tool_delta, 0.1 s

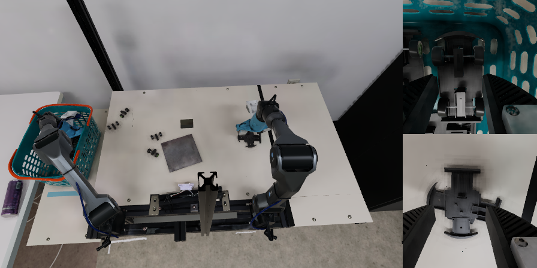R 213 865 508, -4 98 20, 99 1 16, 60. L -615 1017 569, 11 97 21, 99 -10 -4, 49. Camera 1061, -1 86 50, 100 1 0

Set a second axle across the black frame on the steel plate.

R500500500 L494501514499499500487
